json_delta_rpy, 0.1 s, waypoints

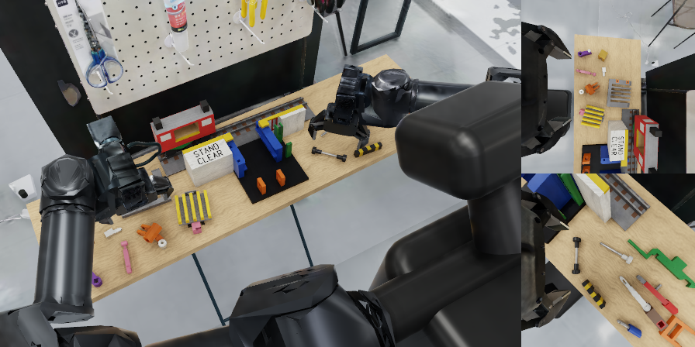R 482 -164 153, 1 0 -100, -68 -74 -1, 107. L 446 346 278, 22 1 -98, 4 -100 0, 107. Camera -75 335 1080, 50 -26 -83, -45 -89 0

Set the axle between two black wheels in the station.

{"right": {"position": {"x": 0.9, "y": 5.4, "z": -3.5}, "rotation": {"roll": 0.2, "pitch": 0.3, "yaw": -1.0}}, "left": {"position": {"x": -0.6, "y": -0.6, "z": 0.3}}}
